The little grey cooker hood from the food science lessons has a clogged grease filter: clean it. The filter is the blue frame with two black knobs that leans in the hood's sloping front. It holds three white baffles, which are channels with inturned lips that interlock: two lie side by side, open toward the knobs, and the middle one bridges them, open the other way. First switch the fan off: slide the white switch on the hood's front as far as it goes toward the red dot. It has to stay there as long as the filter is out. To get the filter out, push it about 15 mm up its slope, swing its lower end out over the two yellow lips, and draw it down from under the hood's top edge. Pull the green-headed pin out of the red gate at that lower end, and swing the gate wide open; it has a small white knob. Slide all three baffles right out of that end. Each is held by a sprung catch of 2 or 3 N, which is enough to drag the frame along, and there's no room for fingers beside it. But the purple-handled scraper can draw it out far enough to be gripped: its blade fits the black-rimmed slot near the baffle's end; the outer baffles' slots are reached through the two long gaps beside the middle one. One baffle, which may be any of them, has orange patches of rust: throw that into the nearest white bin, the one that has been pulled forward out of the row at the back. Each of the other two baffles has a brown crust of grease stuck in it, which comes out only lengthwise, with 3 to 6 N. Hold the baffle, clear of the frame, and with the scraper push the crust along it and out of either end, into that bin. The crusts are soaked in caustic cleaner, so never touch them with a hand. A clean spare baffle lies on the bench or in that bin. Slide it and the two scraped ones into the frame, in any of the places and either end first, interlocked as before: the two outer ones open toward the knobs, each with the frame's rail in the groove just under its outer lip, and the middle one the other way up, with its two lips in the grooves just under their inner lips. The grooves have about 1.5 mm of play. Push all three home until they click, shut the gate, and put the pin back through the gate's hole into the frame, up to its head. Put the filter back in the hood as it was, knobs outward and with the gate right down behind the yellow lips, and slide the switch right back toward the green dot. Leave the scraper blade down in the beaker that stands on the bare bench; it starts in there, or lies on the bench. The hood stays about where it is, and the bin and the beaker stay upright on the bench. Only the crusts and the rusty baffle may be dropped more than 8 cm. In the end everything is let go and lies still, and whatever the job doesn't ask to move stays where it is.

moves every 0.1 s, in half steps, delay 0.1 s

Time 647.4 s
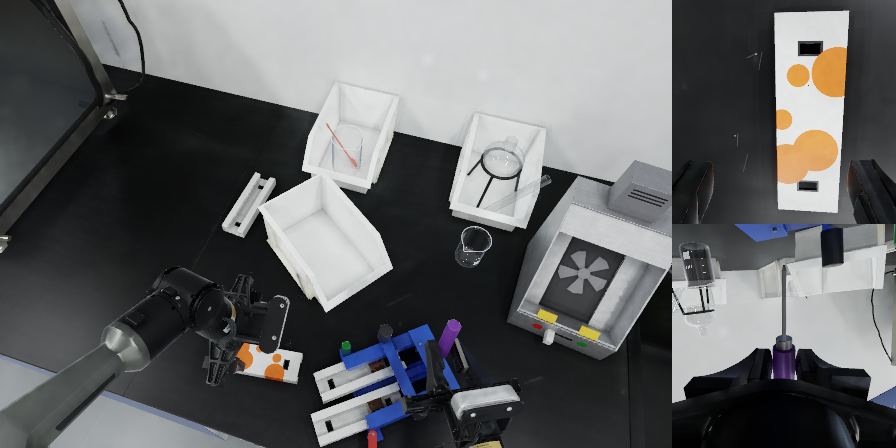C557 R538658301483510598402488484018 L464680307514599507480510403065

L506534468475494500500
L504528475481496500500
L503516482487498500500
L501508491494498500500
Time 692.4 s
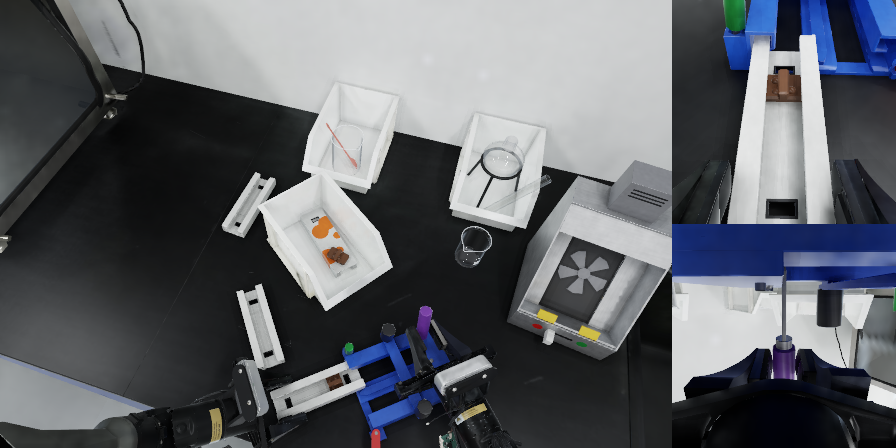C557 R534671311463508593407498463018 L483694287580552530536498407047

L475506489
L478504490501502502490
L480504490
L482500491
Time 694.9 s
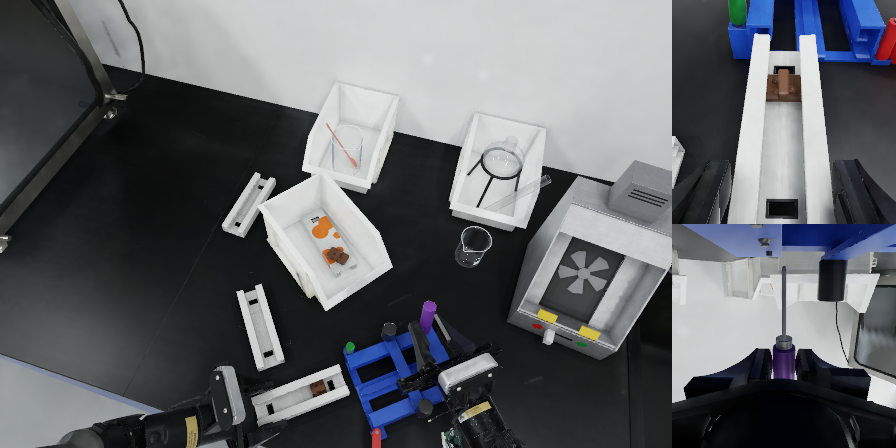C557 R534660311463500593407499463018 L476688283581552529534499406047

R496474501486502496490 L482432521511490507490
R499508503484502495490 L480438534525484511490
R503528503482504496490 L475444544534478514490
R503532503482504496490 L473446547539476515490
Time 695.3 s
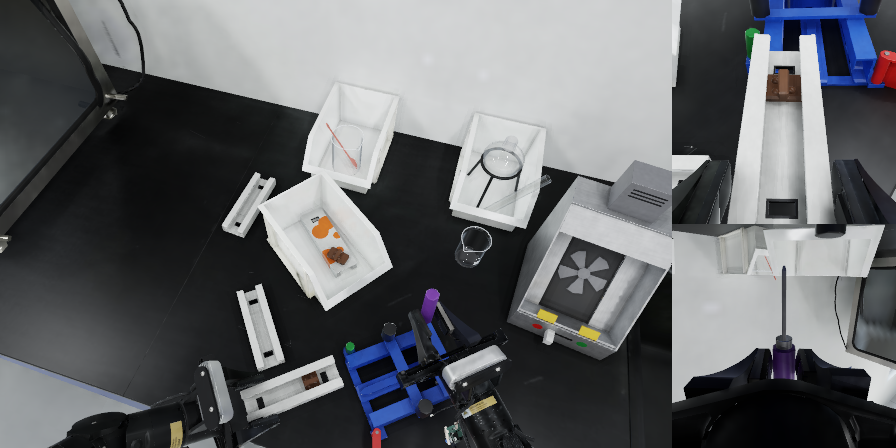C557 R532653311462499593407500462018 L474678285578551535537507407047

R505530503484504495490 L471442552537472515490
R505530503484504495490 L468438555535470518490
R505526503486504496490 L468434561528466520490
R503520501489502497490 L467430566522464522490
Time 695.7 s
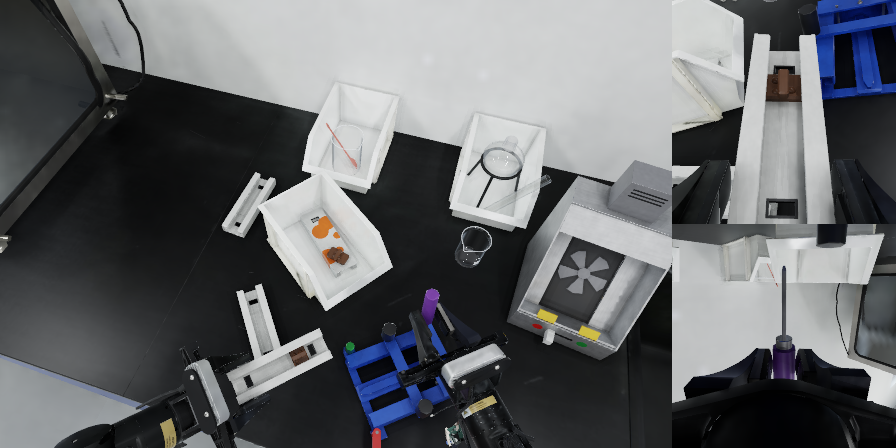C557 R533656311464504593407500464018 L469668293567548556545533417047

R503512501493502498490 L473446551514472516490
R500506500 L475450552501474516490
L479450558495474516490
L484454552492476515490
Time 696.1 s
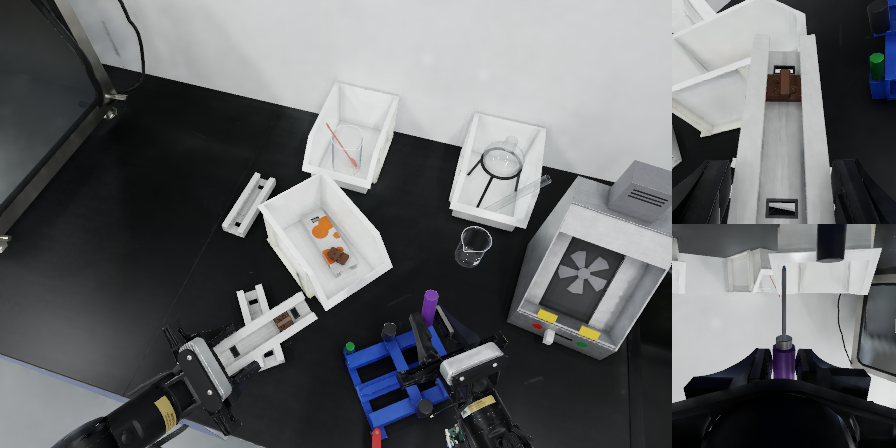C557 R533657311464507593407499464018 L466661300555550567552542426047

R490482522503494508490 L485464549485480513490
R478462543503490514490 L489474548478484511490
R469452559503486520490 L492472551474486511490
R476476542498490513490 L494480534478490505490
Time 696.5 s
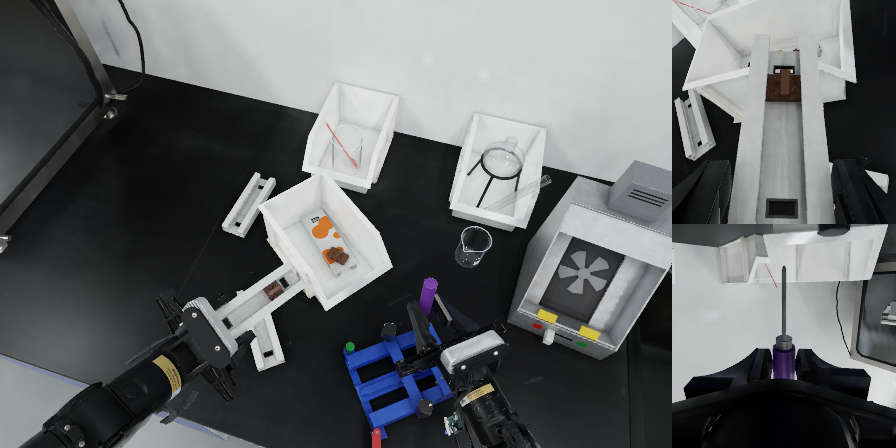C557 R530651317460502592408495460018 L464654310543559568558540429047

R476478542496490514490 L498480532478496503490
R473472547496488514490 L502480537475498500490
R468458557496486518490 L504476545472500497490
R477472539496490514490 L506480530480500496490
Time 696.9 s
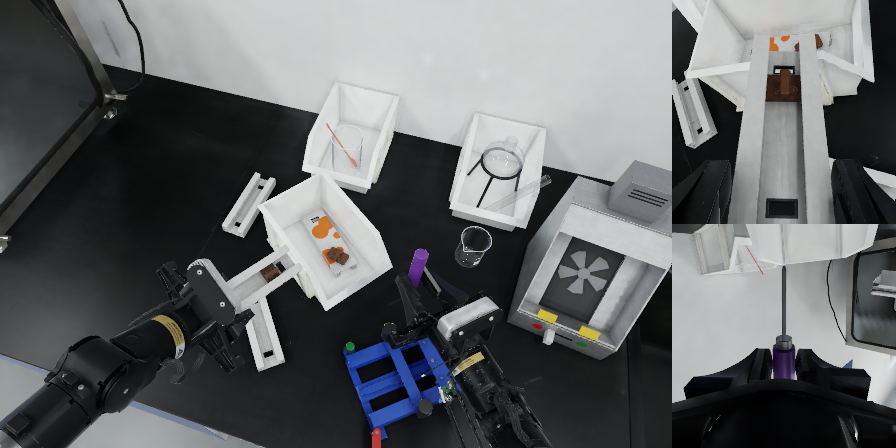C557 R526645325454499589412487455018 L463652317540568561559532426047

R477470539496492512490 L507486527479504494490
R475464546496492512490 L510486530476506491490
R470450556497490516490 L513484538471510489490
R482466540496494512490 L511484522478508490490
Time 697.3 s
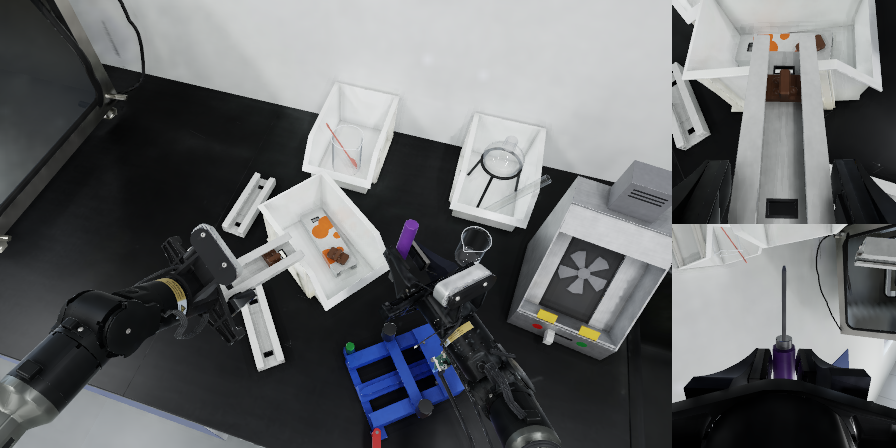C557 R522639331450496587415481450018 L463652323542573554559523423047

R477466537496496512490 L515486518481512487490
R470462542497496511490 L518486522480516484490
R461450549498496513490 L522484528479520480490
R448452547496498512490 L523482530479522475490
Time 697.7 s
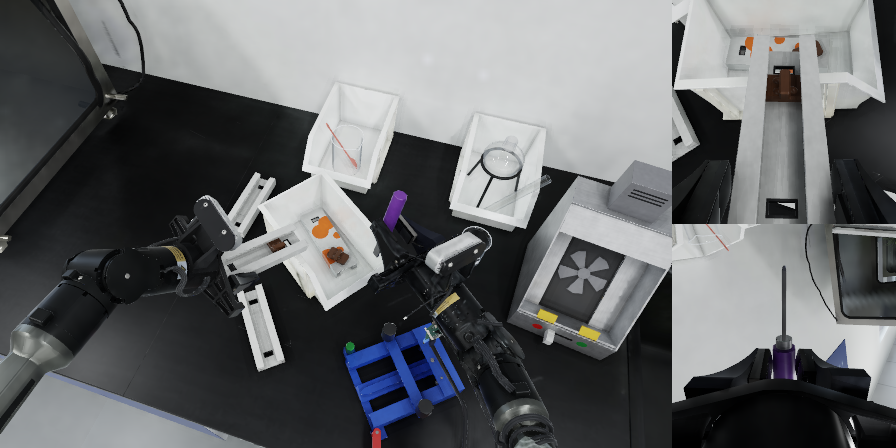C557 R515632339446492584420474446018 L464653331549576543555511418047

R441460543496498512490 L524480528480526473490
R441468539495500510490 L524478522485526473490
R437470532495502510490 L522472503489520478490
R435470528497502509490 L522468484492514484490
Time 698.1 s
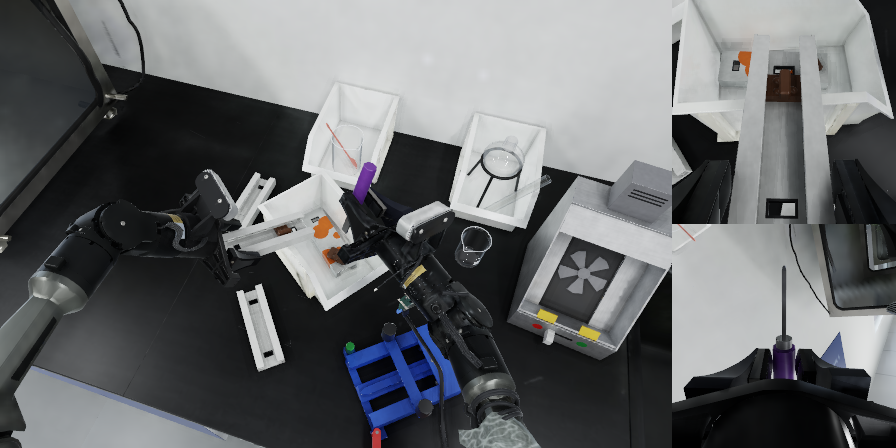C557 R503627345443490582424469443018 L464656340558574533549500413047

R441470524497504509490 L521462474494510487490
R463474516498504507490 L522460470496510489490
R472476511498504507490 L521462468494510489490
R477474508498506507490 L521462468494510489490
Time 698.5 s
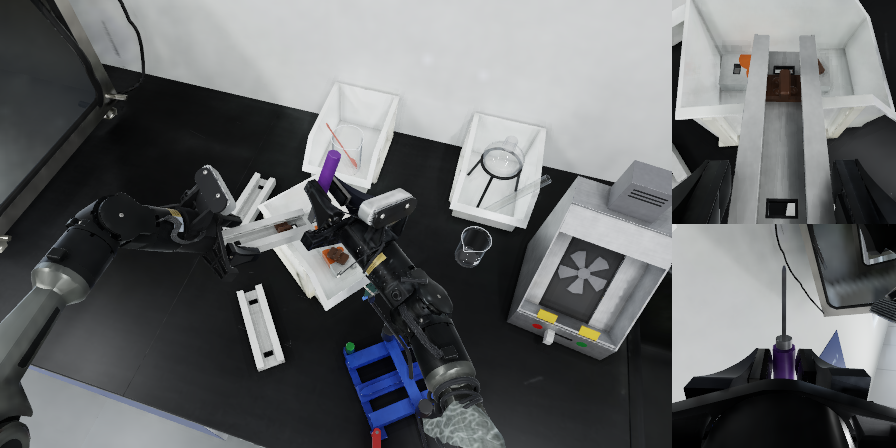C557 R493625348442489581426465442018 L465655340560573532549499413047

R479472507500506506490 L518466471497508491490
R483472506500506506490 L512474479498506494490
R487472504500506506490 L508484487
R491472503500506506490 L504496492
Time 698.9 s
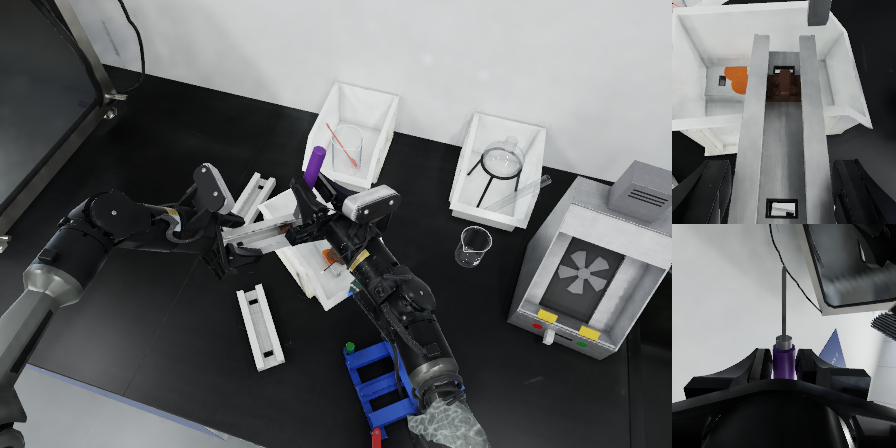C557 R487625349442488581427463442018 L467651337563571530546496411047

R495472504499506504490 L503502495
R497472503499506504490
R497472503499506504490
R496474501
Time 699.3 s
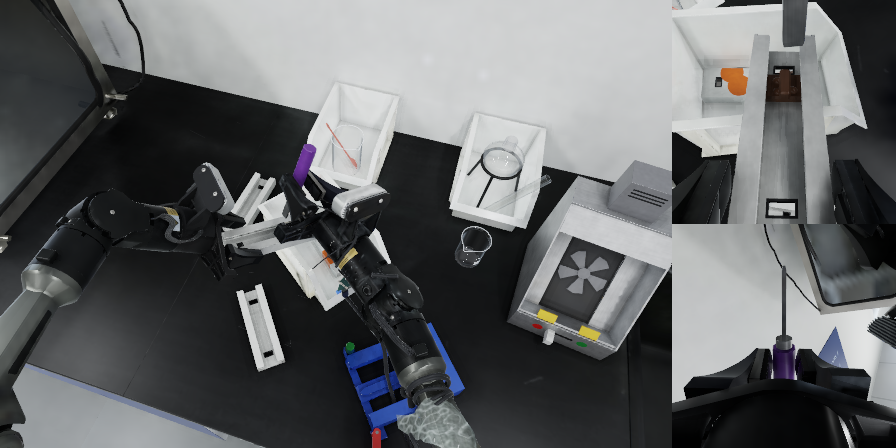C557 R485624349443487581428460443018 L467651337564571529545496411047

R503474501
R508476499
R513474500
R513474500
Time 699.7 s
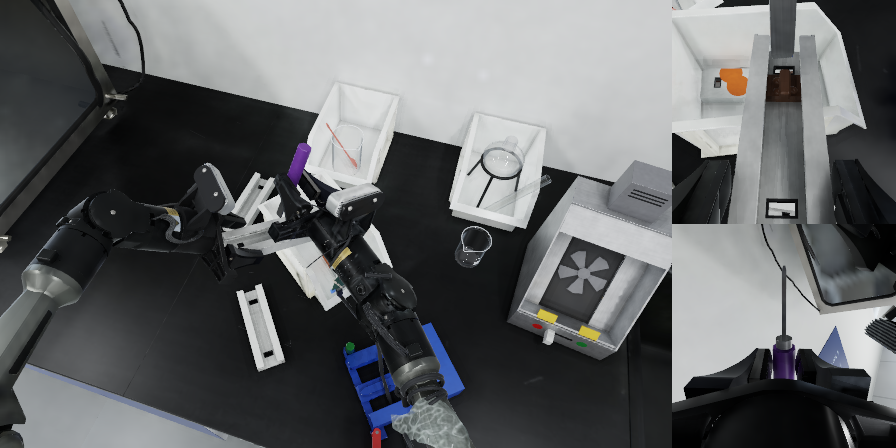C557 R483624349443487581429459443018 L467651337564571529545496411047

R513474500
R510476499
R508476497
R505478496
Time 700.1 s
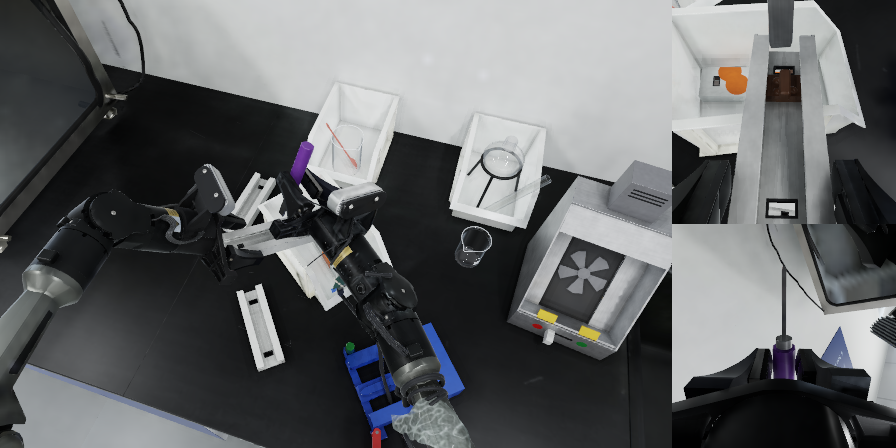C557 R485623350445487582427459445018 L467651336564572529545496411047

R503484497
R502494499
hold
R501504502
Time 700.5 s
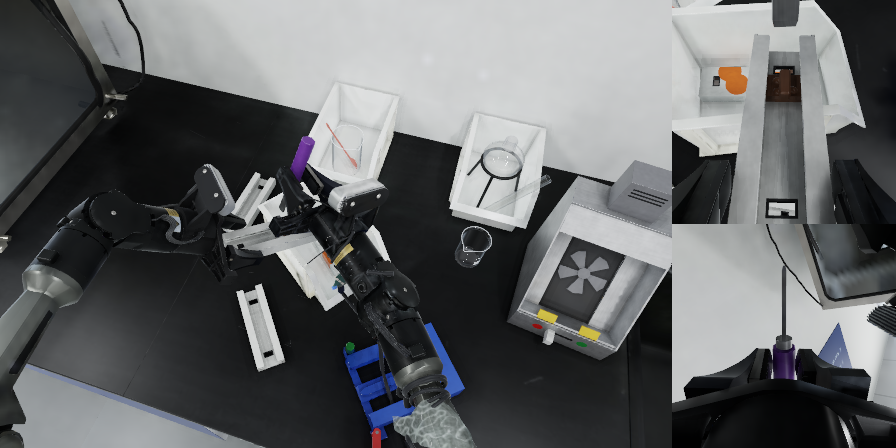C557 R485621349445486582427460444018 L467651336564572529545496411047

hold
hold
R501504502
hold
R501504502
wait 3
R495528497501498502490
R490550495
R484566491
R479566486503496503490
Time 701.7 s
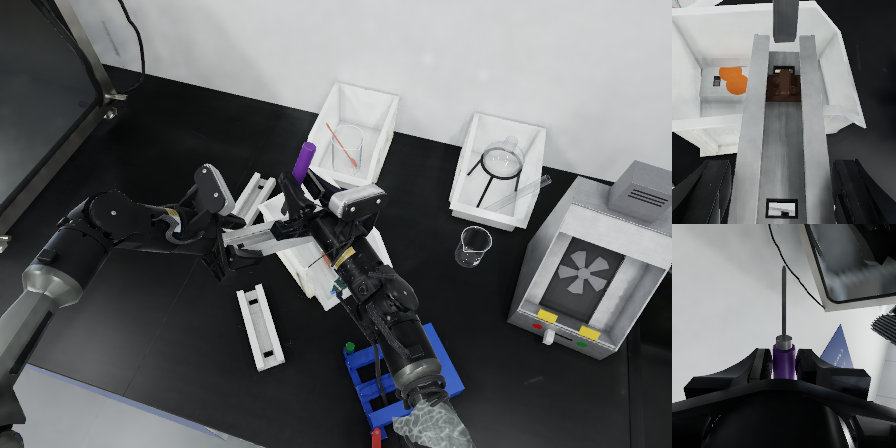C557 R485627350446487583426460446018 L467651337564572529545496411047

R473554484506496504490
R468546481506496504490
R473528484505496503490
R481512487505494503490
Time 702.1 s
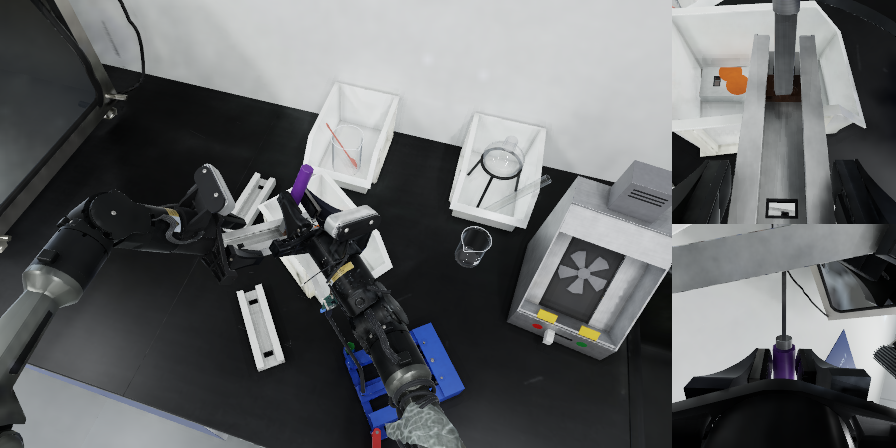C557 R483636348446488583426459446018 L467651337564572529545496411047

R504506499507494502490
R528508510507494502490
R546510518505496503490
R556510523505496503490
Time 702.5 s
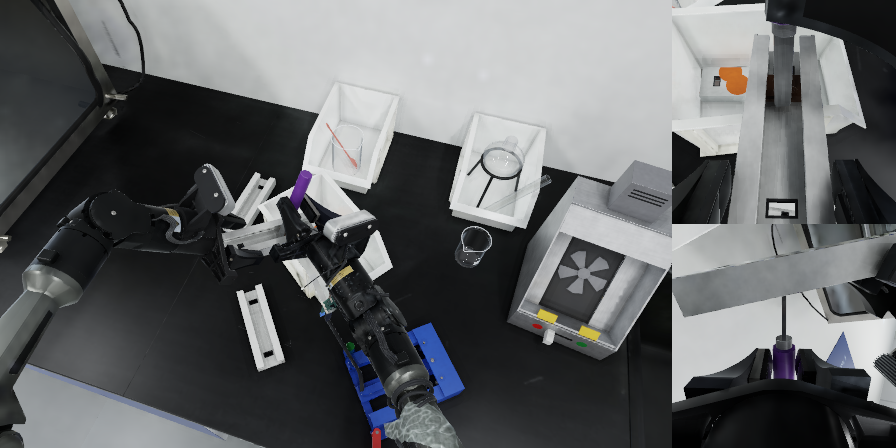C557 R485638349445488583427459445018 L467651337564571529545496411047

R561508526505498503490
R564508527505498503490
R566510529
R564510527
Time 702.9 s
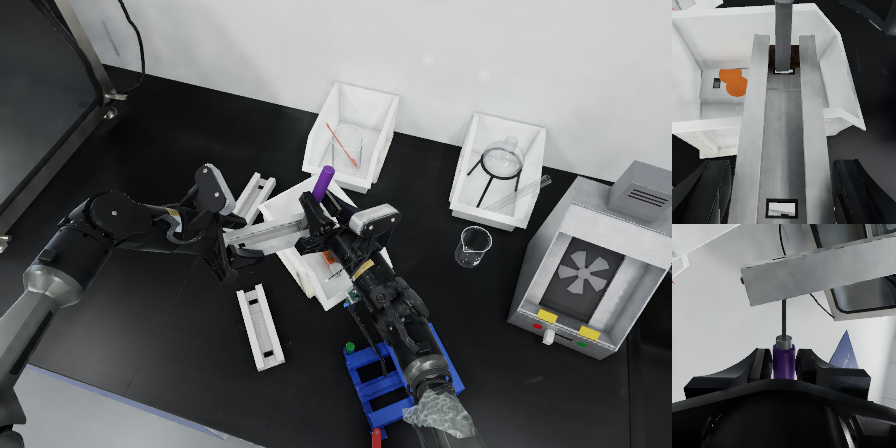C557 R493640353445487582428458445018 L467651337564571529545496411047

R548506518
R523502507
R501494496505496503490
R509464503505494503490
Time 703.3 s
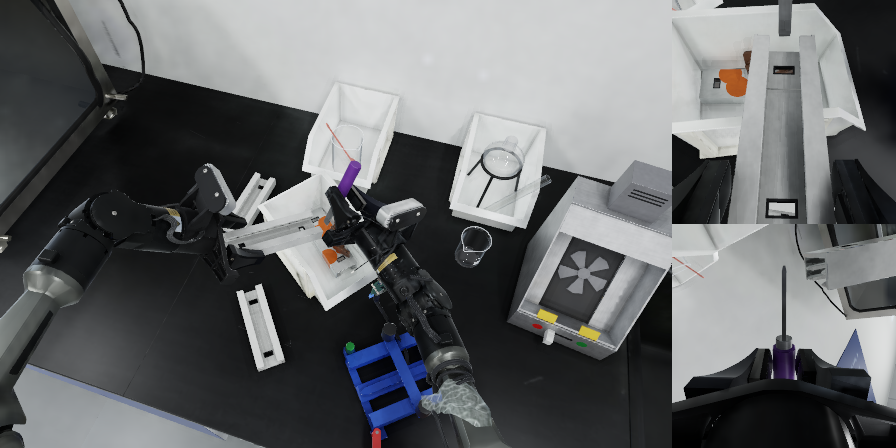C557 R501642357447488584426459447018 L467651337564571529545496411047

R528438514503496501490
R529446511
R523470507
R509496503
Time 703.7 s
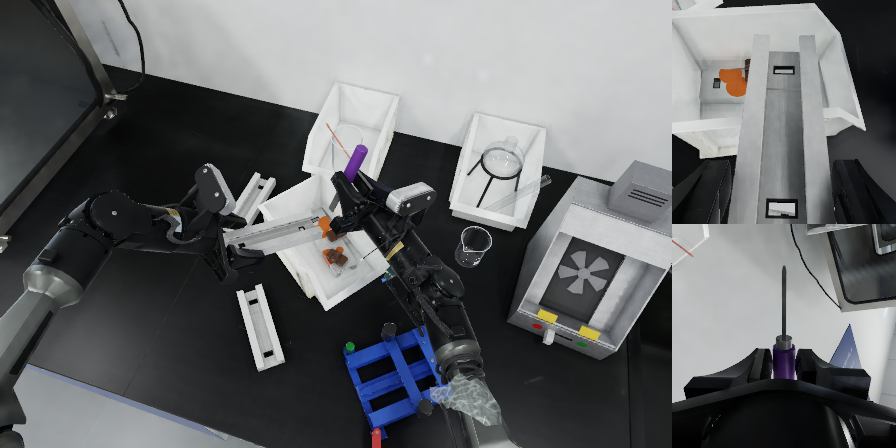C557 R504634359445486582427460444018 L467651337564571529545496411047

hold
hold
hold
R521484506511510501490
R540468508522520501490
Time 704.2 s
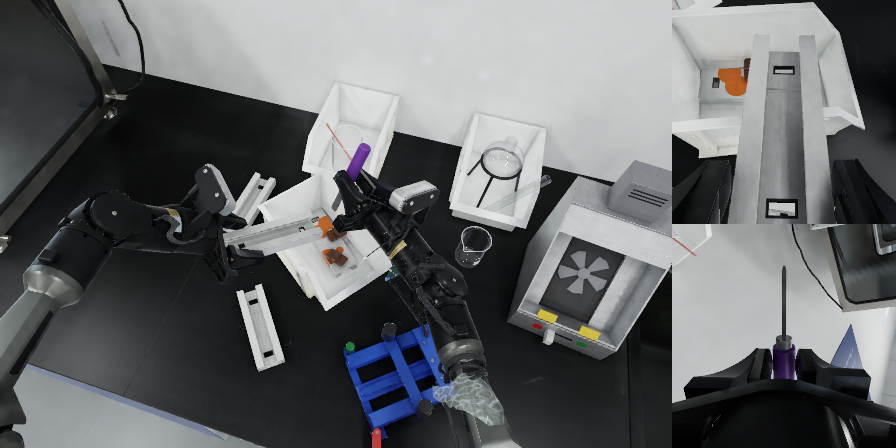C557 R505634359445486582427460444018 L467651336564571529545496411047

R561462511529530499490 L494504477505490509490
R576464513528538497490 L489508453511482520490
R587466513527542493490 L484508438521474525490
R590464510525546492490 L483508436530474526490
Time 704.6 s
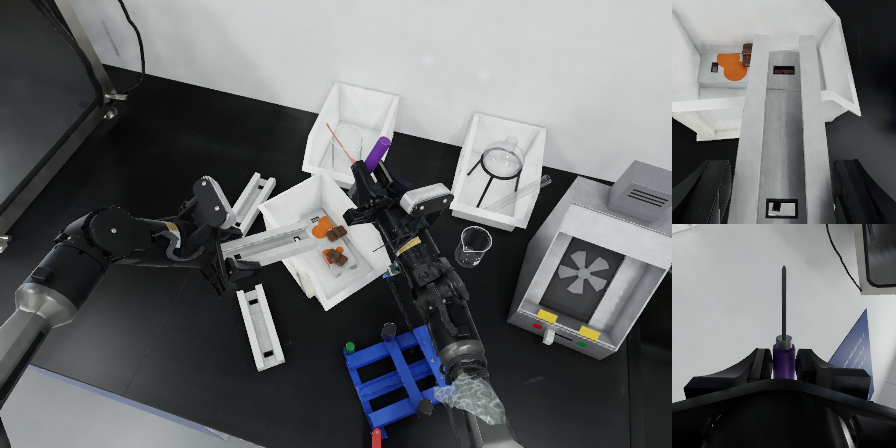C557 R513631362458476588418467452018 L466652330558575533550501413047

R591472508520548489490 L481512437537476522490
R593480507515548487490 L480514439542480520490
R594490504509548484490 L483520442549488513490
R595498502505550484490 L489520447551496508490
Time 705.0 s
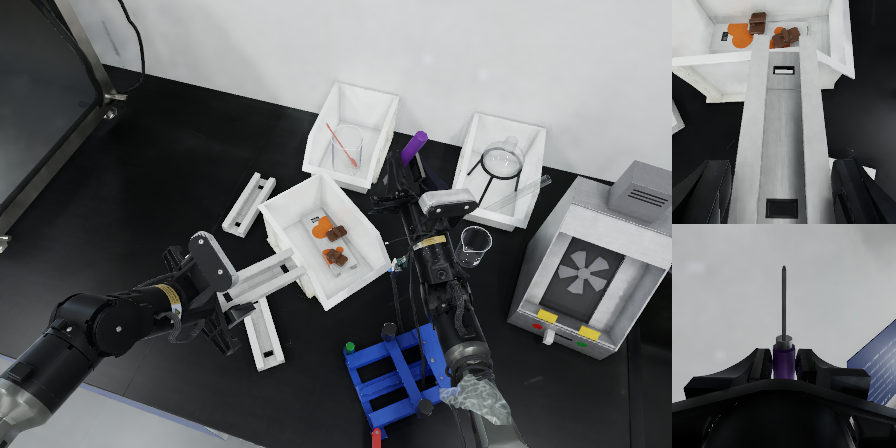C557 R530630365483472595406475476018 L462655313542574553557523422047

R590504499500548481490 L500526449551506500490
R585508497497546480490 L511528452549514494490
R564500496498534482490 L516518472540516493490
R559504493496530482490 L525522473532520489490
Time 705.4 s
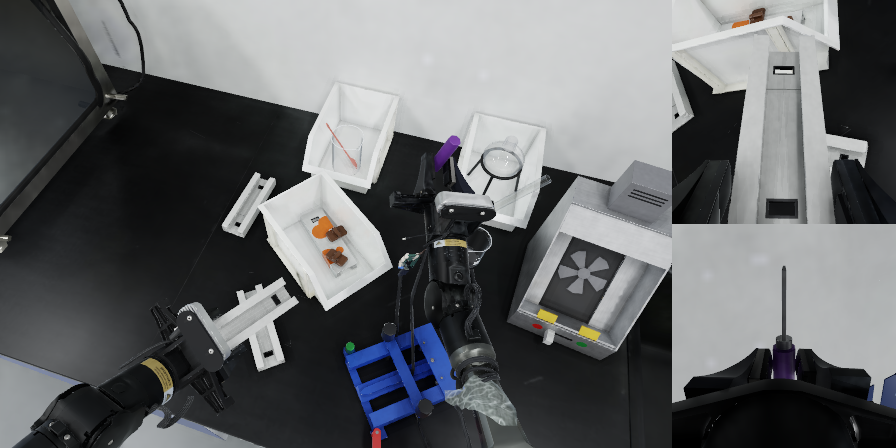C557 R543634366504478598402481500018 L460661302544562565555538426047

R558510491494530481490 L532528468527524485490
R554510491492528482490 L534530468522526484490
R559518489487530481490 L541538463513532481490
R561524488483532480490 L549544458501536478490
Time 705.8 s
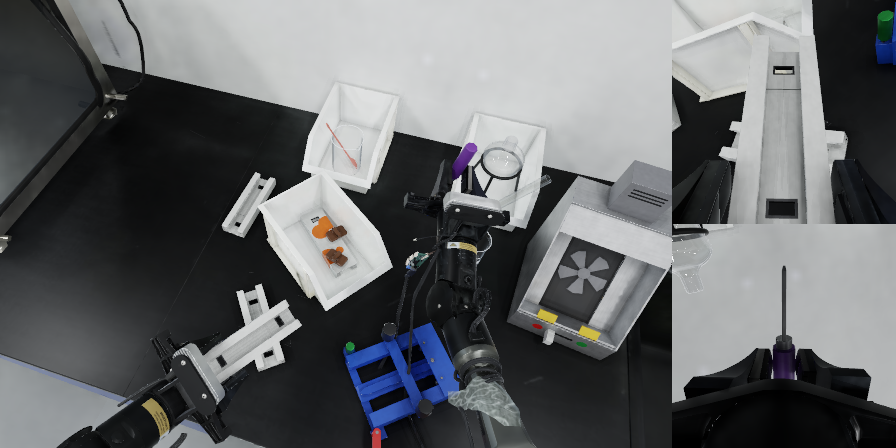C557 R550639366515485598402485512018 L461667296551555566553541426047

R553518489485526482490 L548540461495532478490
R556528485479526482490 L550550460485530480490
R557536481475526481490 L549552463479530480490
R546526485479520482490 L542544469479526482490
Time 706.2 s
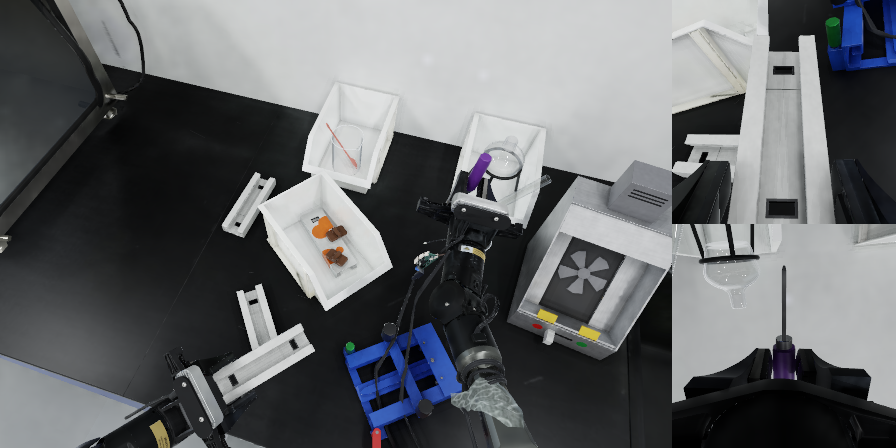C557 R559645364527496596404492527018 L465674291563551558547534419047

R539526485479516482490 L539538470478522484490
R535524484481514481490 L535534473478520484490
R530524484481512481490 L532532475478518484490
R527520485484510482490 L530530475479518486490
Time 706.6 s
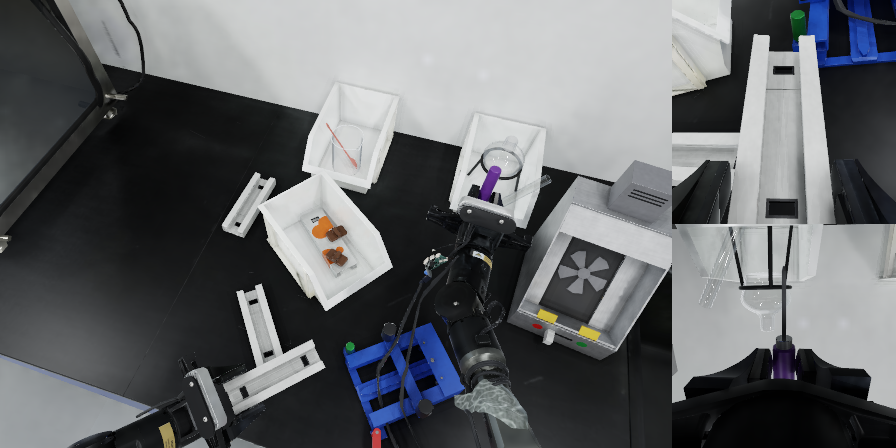C557 R565653362536509593407499536018 L468680288571553547544520412047

R522508489489508485490 L526522477484516489490
R516496492493506485490 L526520477484514489490
R511488494497502486490 L524518477484514489490
R507484496501500485490 L523520475483514487490
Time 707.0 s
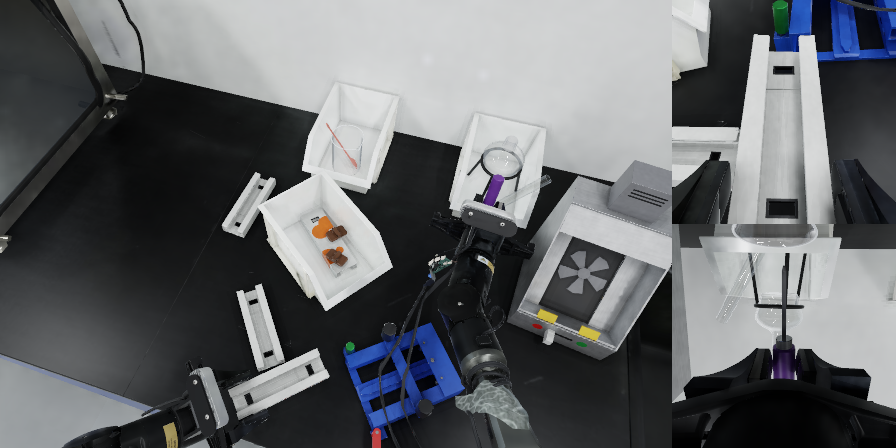C557 R567656360539514591408502539018 L469683286573554542542513410047

R505480496501500485490 L525520475481514487490
R503484497501500485490 L525518475481514487490
R504488499500500487490 L523518473481514487490
R502492499501500491490 L522512478485512488490
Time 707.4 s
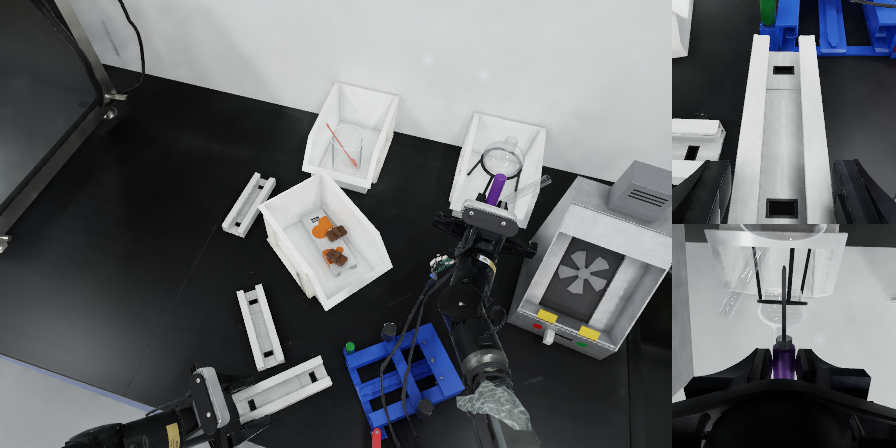C557 R567655360540512591408504540018 L470686285575555537540506409047

L521506480490512489490
L520504483492510490490
L518502485495510491490
L518502485495510491490
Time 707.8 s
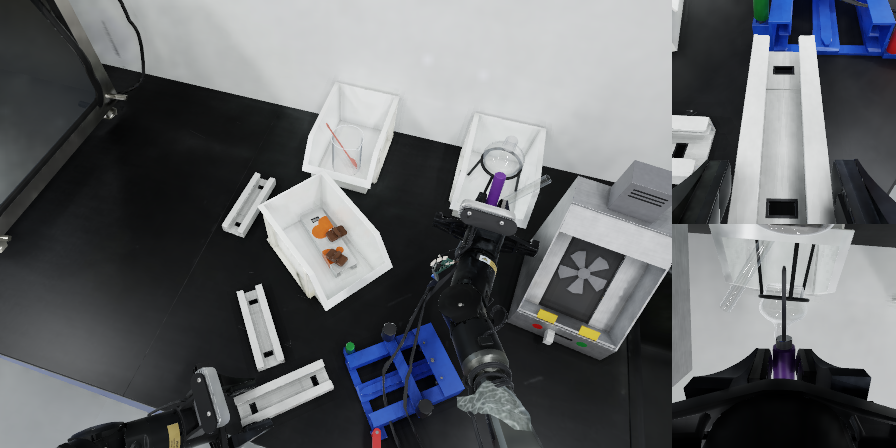C557 R567654360540511591408508539018 L471686284576555535540503408047

L518502485495510491490
L515500487496510493490
L510498492498506494490
L507496496
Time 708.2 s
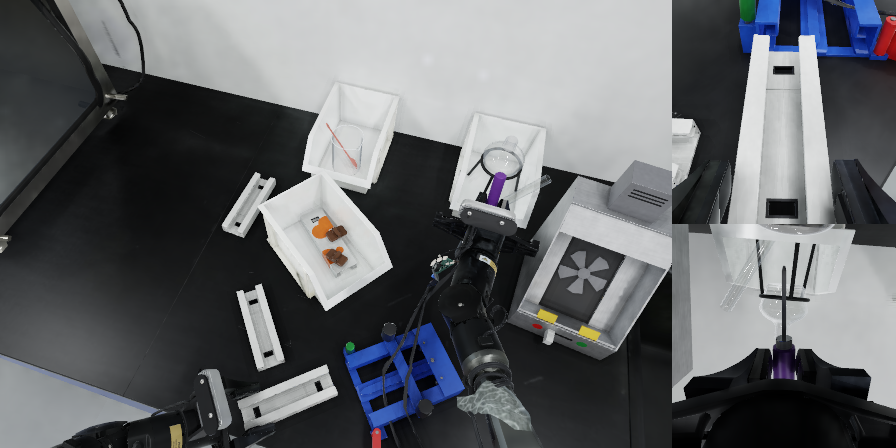C557 R568654360540511591408508539018 L472687282579553530536500407047

L504496501
hold
hold
hold
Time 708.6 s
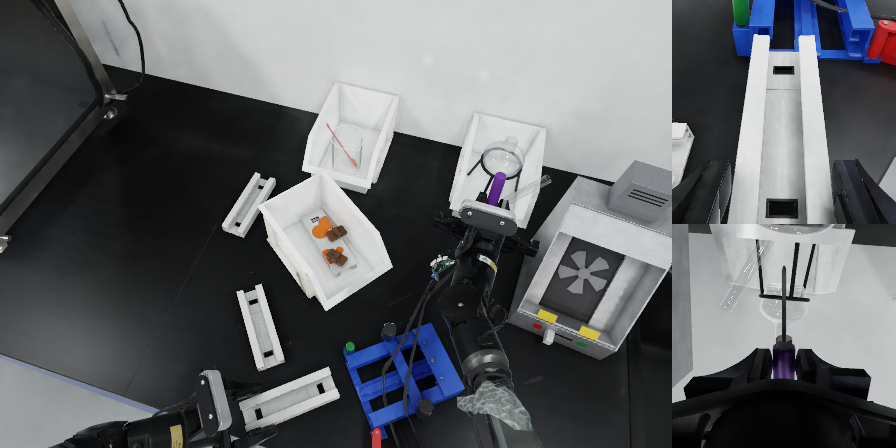C557 R568654360540511591408507539018 L473687282580553530536499407047

R500524500
R503546501
R503568501
R501578504
R503566503
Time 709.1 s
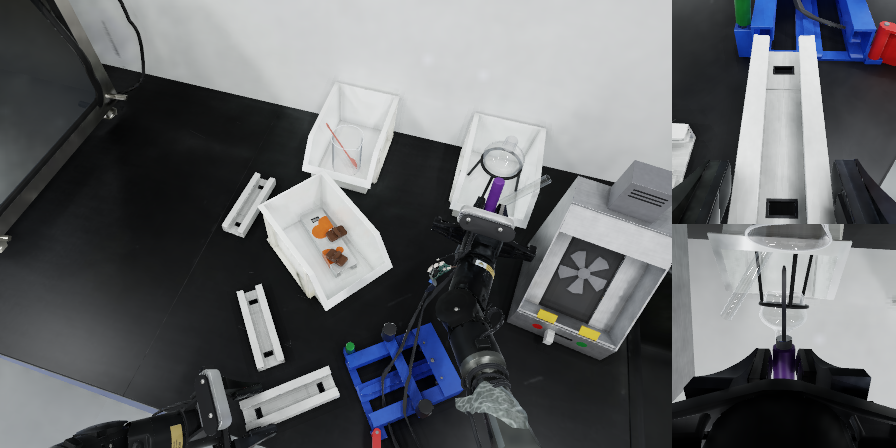C557 R568659360540510591408506539018 L473687282580552530536499407047

R505556503
R506546500
R506542500501504497490
R506540500
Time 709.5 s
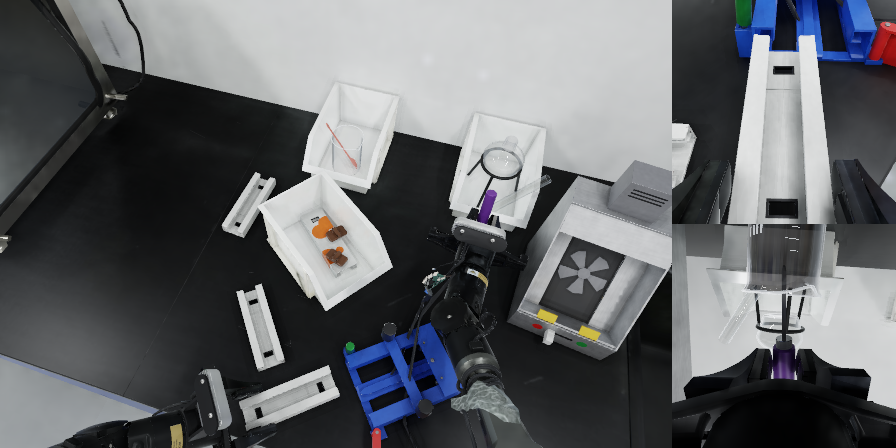C557 R567666360539511591408506539018 L473687282580552530536499407047

R506536500
R502530499
R500526500
R500526500499500498490
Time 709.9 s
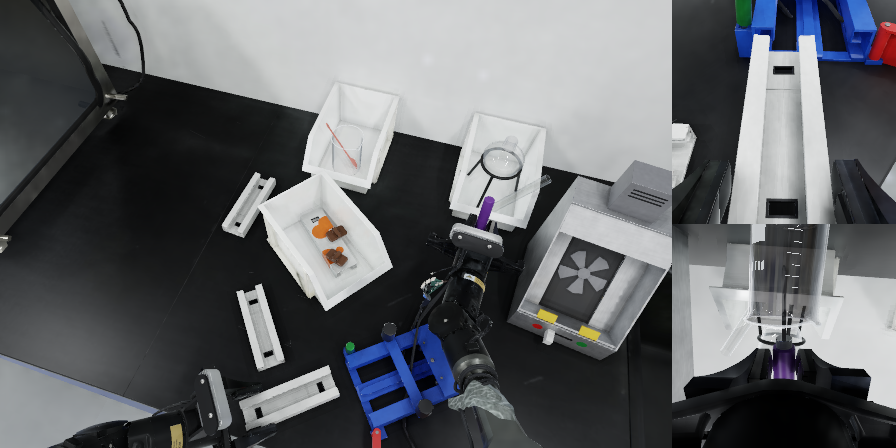C557 R568671360540511591408506539018 L473687282580552530536499407047

R500528500
R500524500
R502518499
R504514499
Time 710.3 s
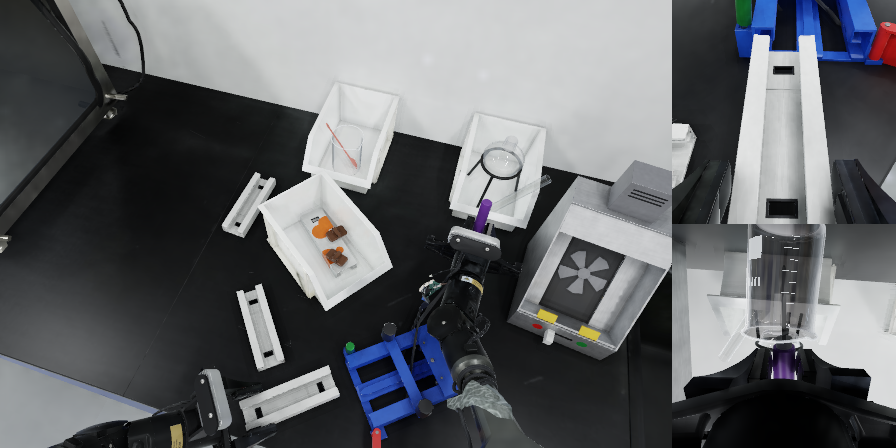C557 R567673360539511591408506539018 L473687282580552530536499407047

R504512499
R504512499
R504512499
R504510499
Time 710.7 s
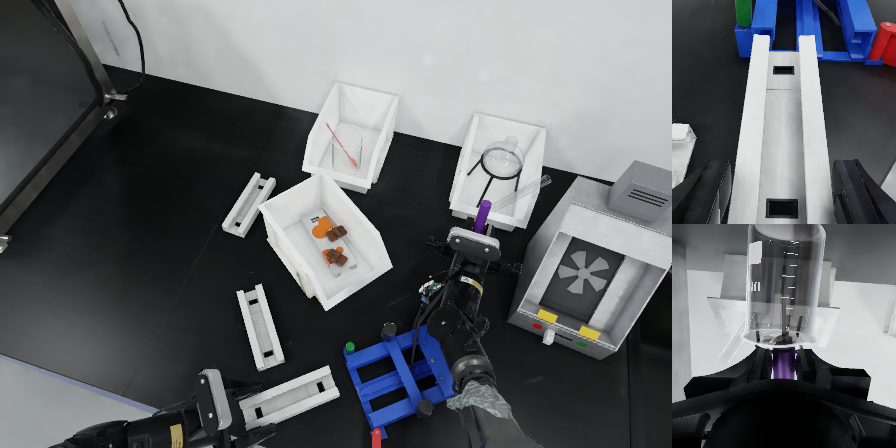C557 R567674360539511591408506539018 L473687282580552530536499407047

R502504499
hold
hold
hold
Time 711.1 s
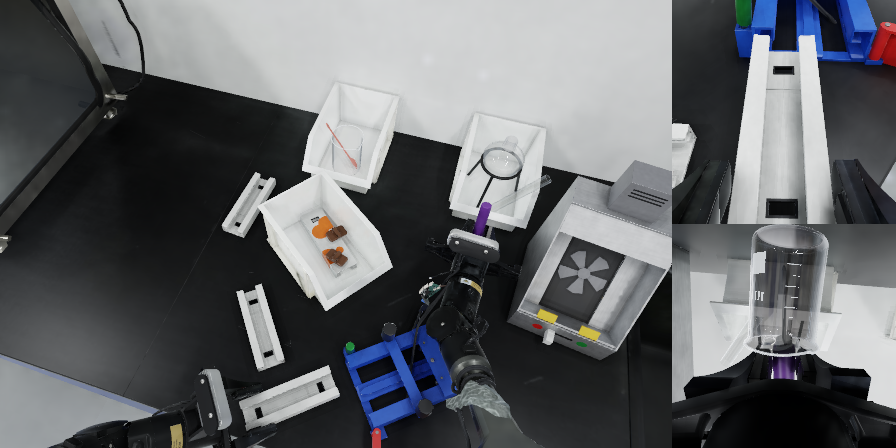C557 R568675360540511591408507539018 L473687282580552530536499407047

hold
R498500501500500500519
R498500501500500500519
R498498501500500500515
hold
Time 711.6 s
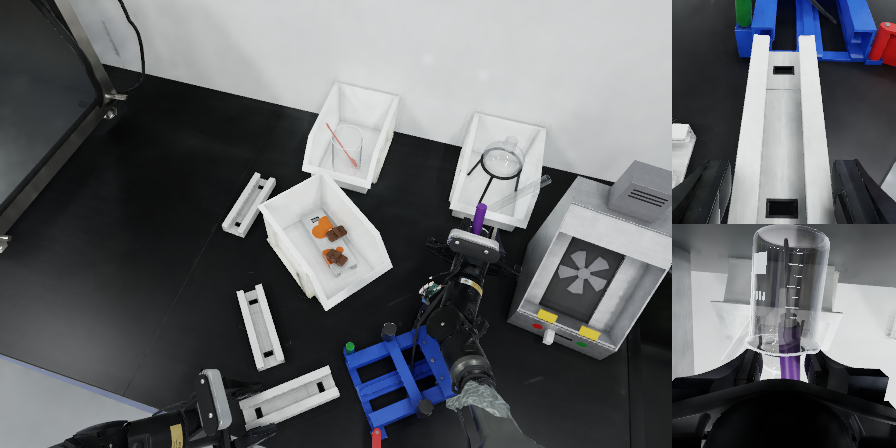C557 R568674360540511591408507540035 L473687282580552530536499407047

hold
hold
hold
R487488475
